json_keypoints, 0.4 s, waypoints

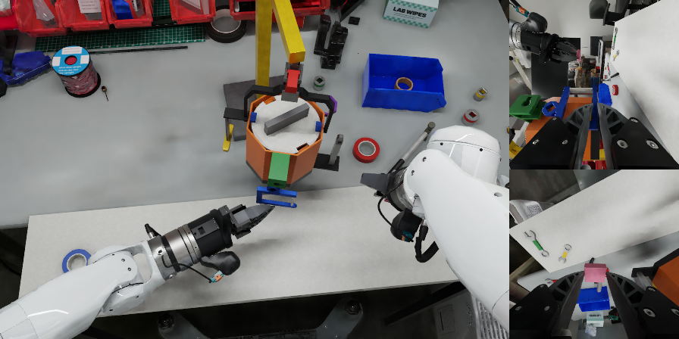R 371 -217 189, 34 -11 -94, 38 93 2, 30. L 395 -1 128, 40 -92 -2, -1 2 -100, 7. Camera 94 51 899, 44 -4 -90, -8 -100 0
{"right": {"points": [330.4, -203.4, 301.3, 361.3, -240.1, 188.5, 380.1, -193.6, 189.7]}, "left": {"points": [347.3, 109.2, 131.0, 395.3, -0.4, 115.0, 395.5, -1.0, 141.7]}}

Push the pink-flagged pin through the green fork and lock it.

{"right": {"points": [314.1, -156.5, 316.2, 351.8, -178.7, 204.0, 358.7, -159.9, 204.4]}, "left": {"points": [350.5, 103.5, 141.5, 399.3, -5.7, 127.5, 399.6, -6.3, 147.5]}}
